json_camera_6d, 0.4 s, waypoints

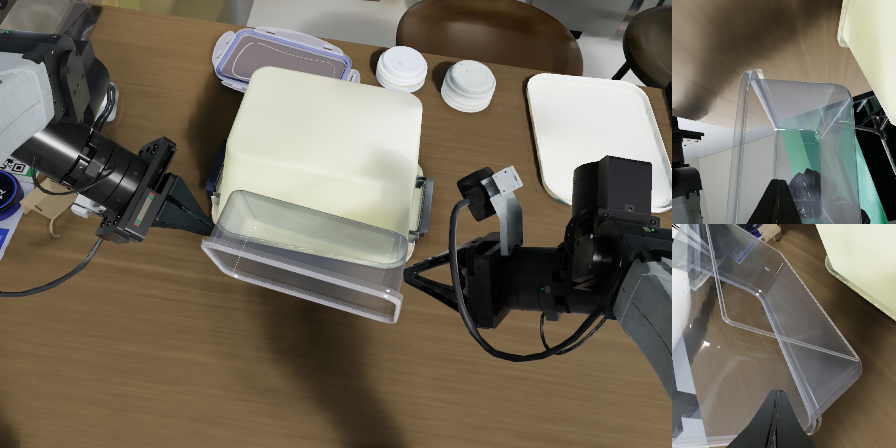R 80 49 622, -86 0 51, 50 -19 85, 0. L -131 6 644, 73 48 50, 35 -88 33, 0. Camera 719, 8 -57 -82
{"right": {"position": [0.080, 0.049, 0.622], "rotation": [-0.100, -0.981, -0.164, 0.497, -0.193, 0.846], "gripper": 0.000}, "left": {"position": [-0.131, 0.006, 0.644], "rotation": [-0.591, 0.061, 0.805, 0.353, -0.877, 0.326], "gripper": 0.000}}

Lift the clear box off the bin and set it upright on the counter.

{"right": {"position": [0.063, 0.120, 0.615], "rotation": [0.117, -0.934, 0.338, 0.398, 0.356, 0.846], "gripper": 0.000}, "left": {"position": [-0.122, 0.074, 0.629], "rotation": [-0.666, 0.509, 0.545, 0.123, -0.646, 0.753], "gripper": 0.000}}
